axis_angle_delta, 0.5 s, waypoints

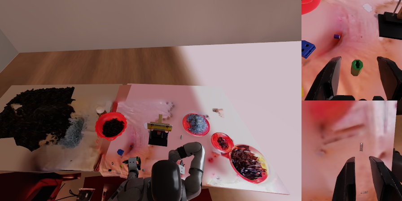R 140 -57 47, 1 0 -100, -99 16 0, 18. L 193 171 100, 89 0 -46, 4 -100 8, 45. Camera -116 58 1077, 65 3 -76, 6 -100 1

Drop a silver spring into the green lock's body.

right position: -0.2 -0.1 0.0; rotation: -0.23 0.27 0.94 0.8; gripper: 1.9
left position: -1.0 -0.7 -5.0; rotation: 0.15 0.98 0.09 18.3; gripper: 4.6
